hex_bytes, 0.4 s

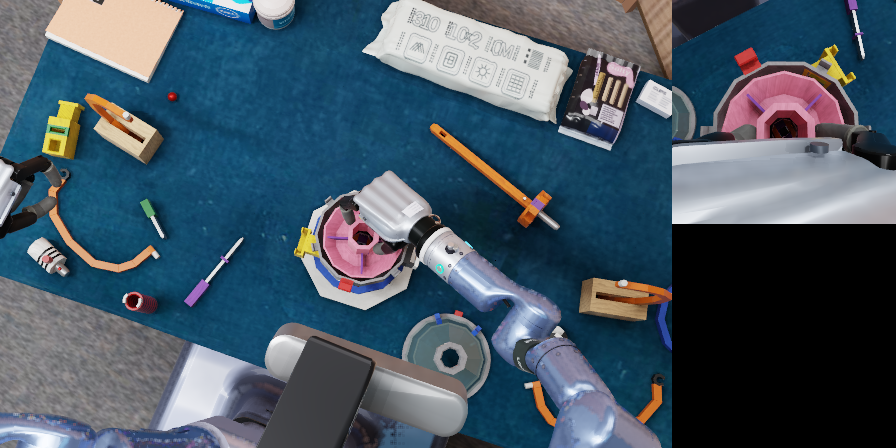R 45 1172 182, -38 87 -32, -67 -2 74, 46, tips -23 74 135, -29 137 135, -29 84 76, -47 87 73, -63 88 64. L -388 1052 222, 72 69 8, 29 -41 87, 14, tips 32 90 131, 37 124 129, 36 85 76, 53 87 71, 71 91 66. Camera 1363, 0 99 17, 100 0 0

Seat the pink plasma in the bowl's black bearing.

7997FF8A1800800800FFF800800800800800800800800800800800800800800800800800800800800800CBB800800800800800800800800800800800800800800800
